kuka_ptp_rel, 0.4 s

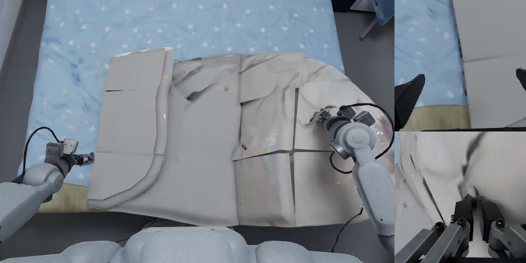R joints 2 -6 -29 109 156 -20 65, 471 -508 423, 47 -15 -87, -69 -67 -26, 11. L joints 65 46 3 -131 -117 10 -9, 357 412 341, 43 5 -90, -14 -98 -12, 96. Camera 145 -1 1367, 27 -4 -96, -1 -100 4

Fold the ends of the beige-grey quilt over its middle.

R: PTP_REL {A1 1.19, A2 -0.16, A3 1.30, A4 2.34, A5 1.11, A6 0.37, A7 1.03}
R: GRIP(0.0)
L: GRIP(96.1)
